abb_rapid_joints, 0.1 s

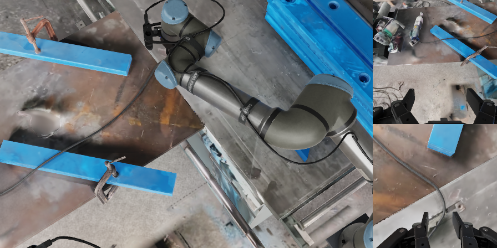R joints -68 -146 -40 -74 86 -44, 878 -185 119, 19 1 -98, 90 -41 17, 44. L joints -45 -53 -110 -85 73 41, 373 437 434, 49 3 -87, 0 -100 -3, 88. Camera 113 208 1520, 33 -20 -92, -52 -86 0
T_ROB_R: MoveAbsJ [-68.2,-146.4,-40.4,-74.4,86.1,-44.5], vmax, fine, tool0;
T_ROB_R: g_MoveTo 44.3;
T_ROB_L: MoveAbsJ [-45.2,-52.9,-109.9,-84.5,72.6,40.8], vmax, fine, tool0;
T_ROB_L: g_MoveTo 87.6;

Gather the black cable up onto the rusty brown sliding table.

T_ROB_R: MoveAbsJ [-68.5,-147.6,-42.8,-67.8,86.9,-60.3], vmax, fine, tool0;
T_ROB_R: g_MoveTo 48.1;
